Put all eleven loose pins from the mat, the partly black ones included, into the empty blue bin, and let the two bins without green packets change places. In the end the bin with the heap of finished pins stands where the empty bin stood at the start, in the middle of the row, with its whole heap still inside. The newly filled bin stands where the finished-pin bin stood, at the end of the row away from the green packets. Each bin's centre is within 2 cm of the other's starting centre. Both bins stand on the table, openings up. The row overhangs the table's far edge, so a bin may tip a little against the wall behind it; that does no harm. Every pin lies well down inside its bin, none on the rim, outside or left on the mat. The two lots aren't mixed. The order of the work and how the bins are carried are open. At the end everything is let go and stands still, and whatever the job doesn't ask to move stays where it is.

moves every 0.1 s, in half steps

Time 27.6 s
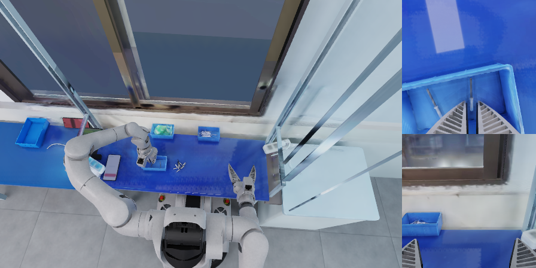C562 R558804364504539592600502495119e530757205 L428847384500600500403500522011e388703344

L503446501
L519424497500508500506
L535416494500514500506e495470487
L571450486500528500500e517486512
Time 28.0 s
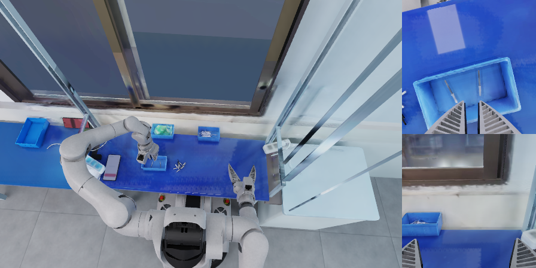C562 R558804364504539592600502495119e530757205 L434834384500600500404500529016e388698343

L595494470498538501500
L607514459498544501500
L609514463498544501500
L605514465498542501500
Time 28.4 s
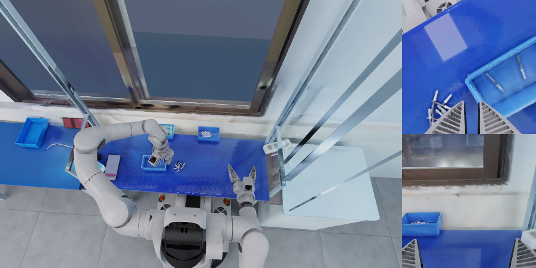C562 R558804364504539592600502495119e530757205 L455835378500600500417500555016e399698350

L602512466498542501500e573520542
L576510473498532501500e556520530
L549514477498522501500
L524506490501512502500
